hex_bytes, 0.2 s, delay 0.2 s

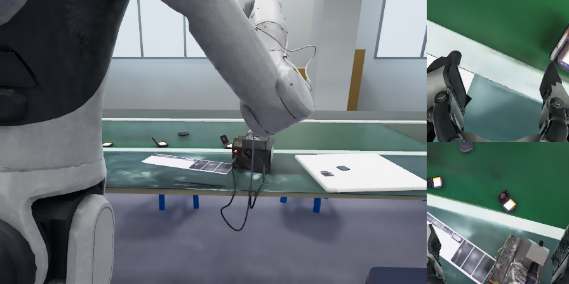R 68 42 967, -19 60 78, 98 3 22, 121. L -505 313 1040, -18 88 44, 93 0 37, 77. Camera 348, 0 29 96, 100 0 0

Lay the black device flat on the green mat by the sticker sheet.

80080080080080080000088D8238467FF8088085EC
